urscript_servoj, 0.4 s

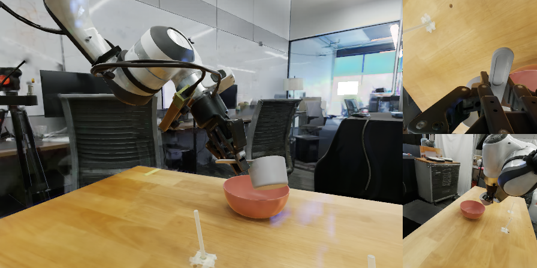R joints 45 37 -47 -113 -15 143 30, 638 -76 151, 10 -55 -83, 24 82 -52, 20. Camera 255 -352 291, 69 71 -15, 72 -70 -1
servoj([0.7913, 0.6458, -0.8144, -1.9648, -0.2629, 2.4892, 0.5323])
rq_move(197)

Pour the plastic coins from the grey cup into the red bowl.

servoj([0.7960, 0.6614, -0.8221, -1.9398, -0.2799, 2.4571, 0.5469])
rq_move(255)
